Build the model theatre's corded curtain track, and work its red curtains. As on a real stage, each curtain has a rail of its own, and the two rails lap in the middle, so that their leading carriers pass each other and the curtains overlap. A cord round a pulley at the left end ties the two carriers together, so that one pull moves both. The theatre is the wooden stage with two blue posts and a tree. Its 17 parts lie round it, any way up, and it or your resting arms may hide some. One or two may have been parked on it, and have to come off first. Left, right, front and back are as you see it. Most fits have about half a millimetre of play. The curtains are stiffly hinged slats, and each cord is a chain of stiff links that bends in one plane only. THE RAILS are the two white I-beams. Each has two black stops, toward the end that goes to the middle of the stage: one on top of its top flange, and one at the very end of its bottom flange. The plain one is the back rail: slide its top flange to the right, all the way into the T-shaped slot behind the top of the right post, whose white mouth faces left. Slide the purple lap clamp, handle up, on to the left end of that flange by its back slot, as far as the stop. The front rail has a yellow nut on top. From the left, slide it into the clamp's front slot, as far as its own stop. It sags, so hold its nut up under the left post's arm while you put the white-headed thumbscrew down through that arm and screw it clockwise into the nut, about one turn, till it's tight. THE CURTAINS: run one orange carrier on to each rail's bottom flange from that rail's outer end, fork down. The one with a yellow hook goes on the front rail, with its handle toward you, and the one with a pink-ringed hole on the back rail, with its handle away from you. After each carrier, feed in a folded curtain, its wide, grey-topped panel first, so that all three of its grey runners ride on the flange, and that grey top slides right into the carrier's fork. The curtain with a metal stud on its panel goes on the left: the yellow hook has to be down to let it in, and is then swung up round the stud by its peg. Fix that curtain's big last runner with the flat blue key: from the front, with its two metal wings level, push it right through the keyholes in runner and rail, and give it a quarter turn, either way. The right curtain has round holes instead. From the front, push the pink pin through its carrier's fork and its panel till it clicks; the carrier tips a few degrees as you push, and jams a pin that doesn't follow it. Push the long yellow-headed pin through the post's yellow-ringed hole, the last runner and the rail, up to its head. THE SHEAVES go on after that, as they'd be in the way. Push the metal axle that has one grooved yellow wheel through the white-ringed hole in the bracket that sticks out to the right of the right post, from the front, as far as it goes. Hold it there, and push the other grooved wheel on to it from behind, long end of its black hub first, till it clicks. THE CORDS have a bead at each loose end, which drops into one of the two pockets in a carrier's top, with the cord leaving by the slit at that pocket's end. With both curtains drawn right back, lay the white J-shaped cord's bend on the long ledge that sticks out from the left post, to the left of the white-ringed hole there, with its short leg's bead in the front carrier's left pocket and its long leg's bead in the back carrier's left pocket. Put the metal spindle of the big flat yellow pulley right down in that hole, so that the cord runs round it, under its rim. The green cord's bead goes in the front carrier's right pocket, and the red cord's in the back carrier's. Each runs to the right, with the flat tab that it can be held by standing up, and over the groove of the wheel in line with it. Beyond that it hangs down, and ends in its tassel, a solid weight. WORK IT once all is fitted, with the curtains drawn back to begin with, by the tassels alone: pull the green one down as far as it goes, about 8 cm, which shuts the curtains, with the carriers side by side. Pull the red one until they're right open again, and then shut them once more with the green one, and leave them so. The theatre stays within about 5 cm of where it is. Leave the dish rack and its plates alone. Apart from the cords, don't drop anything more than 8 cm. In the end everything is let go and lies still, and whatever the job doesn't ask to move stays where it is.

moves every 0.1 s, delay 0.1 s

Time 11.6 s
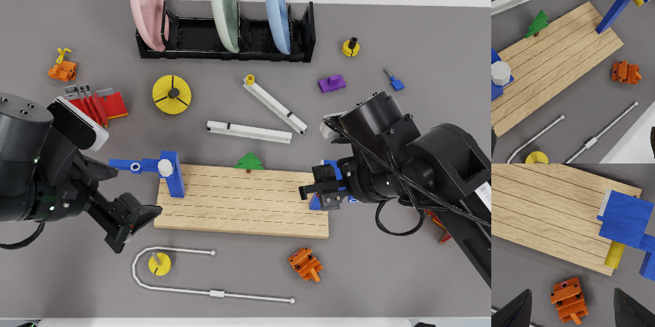C565 R542656314481595526596513523044 L471630299558576530569473433086

R507513506499511496493
R508513505499511496494
R508514505498511495500
R507510504499508496500
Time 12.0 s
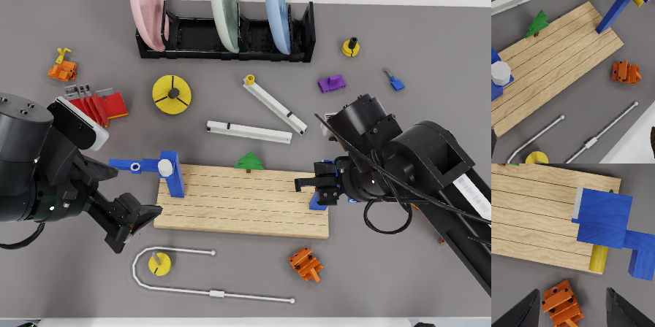C565 R544661315489596525599509510037 L471630299558576530569473433086

R506509503500507496494
R506509503500507496494
R506509503500508496500
R506509503500508496500
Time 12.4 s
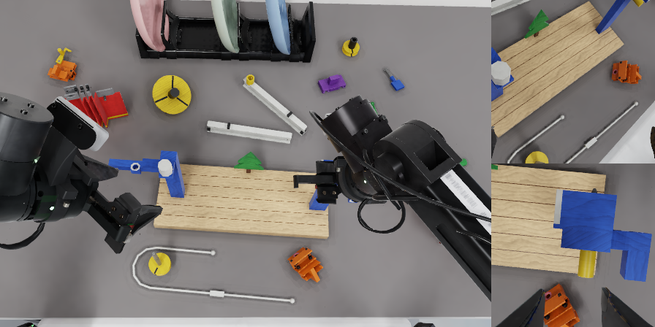C565 R545664316494597525600506502032 L471630299558576530569473433086

R507509503499507496500
R506507503499505497500
R504505501500503497500
R503503501500502498500
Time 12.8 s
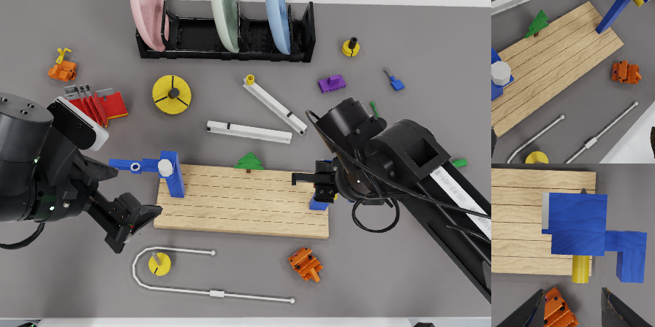C565 R546666317497597524600504497032 L471630299558576530569473433086

R504502501
R503502501
R503502500
R503502500
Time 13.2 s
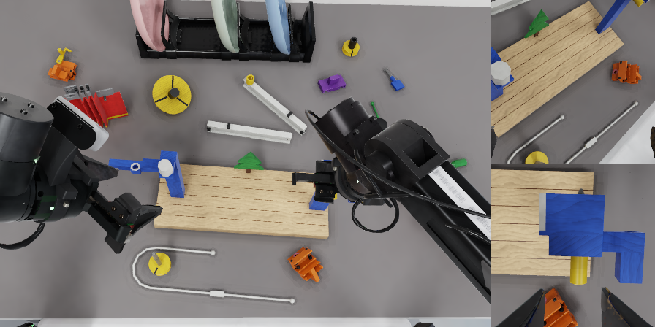C565 R546666317498597524600503496032 L471630299558576530569473433086

R502501500
hold
hold
hold
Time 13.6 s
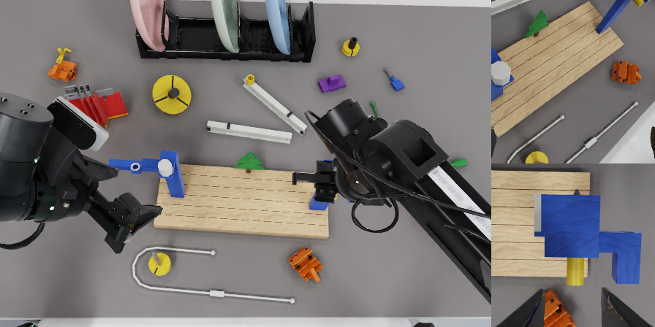C565 R547666317499597524600502496032 L471630299558576530569473433086

R501508502
R501514504
R501515505501500499500
R500512505
R500509505
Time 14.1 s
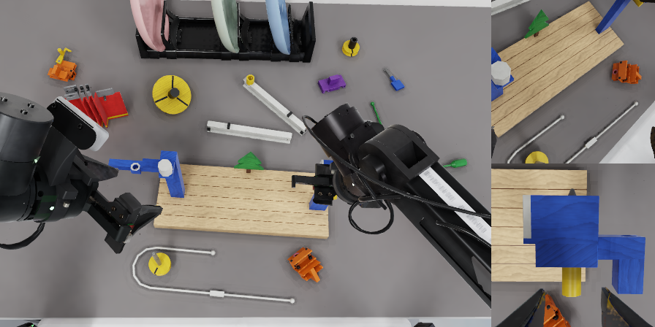C565 R547671317500597524600501494032 L471630299558576530569473433086

R500507505
R499507504
R499508504
R500507504
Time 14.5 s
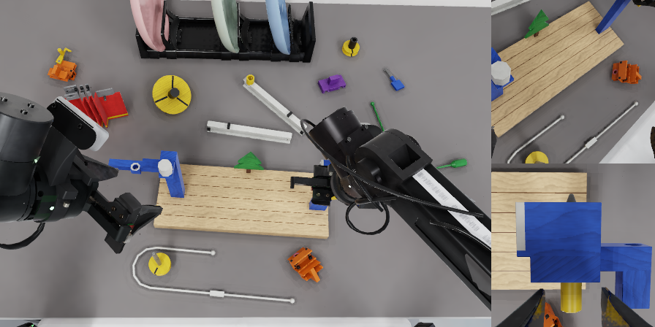C565 R548674318501597524600501494032 L471630299558576530569473433086

R500505503
R499503502
R499501501
hold
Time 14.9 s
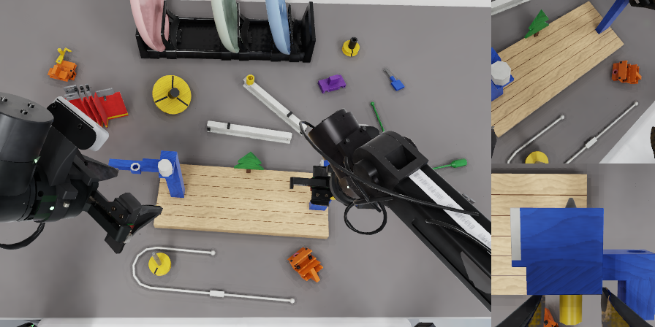C565 R548676319501597525600501494032 L471630299558576530569473433086

hold
R499500501500500500469
R499500501500500500469
R499500501500500500483
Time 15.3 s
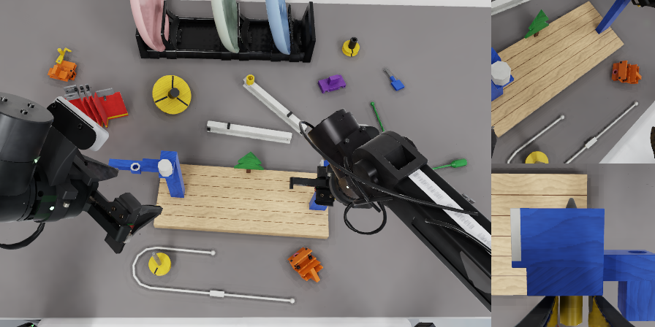C565 R547676319500597525600501494015 L471630299558576530569473433086

R501499501500500500490
R501499501500500500490
R501499501500500500490
hold
hold
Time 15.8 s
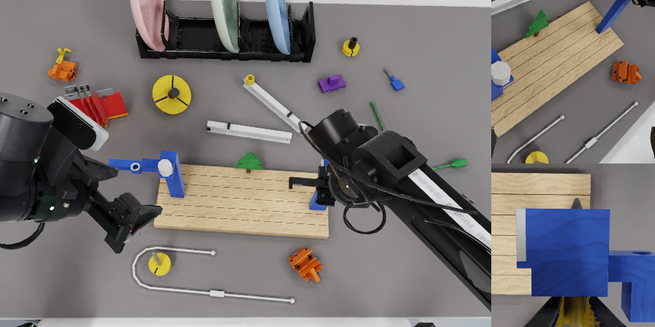C565 R547676319500597524600502495011 L471630299558576530569473433086

hold
hold
R500500497
R500500494
R499500490
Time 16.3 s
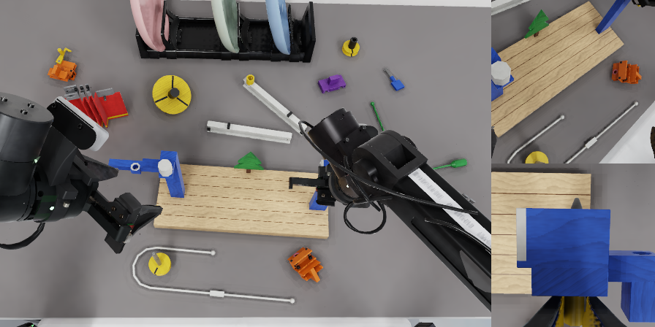C565 R547676319500597524600501495011 L471630299558576530569473433086

R499500487
R500500484
R500501482
R500500482
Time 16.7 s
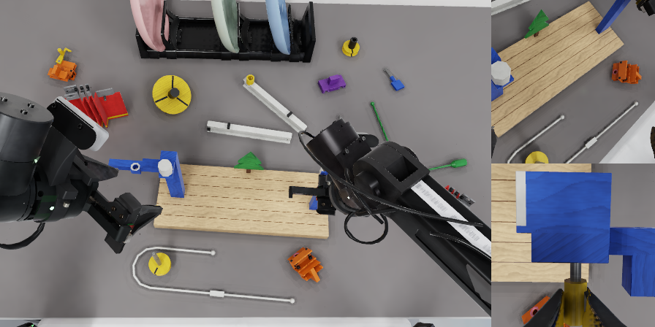C565 R547676315500597525600501495011 L471630299558576530569473433086

R500500485
R501501488
R501501492
R501500492
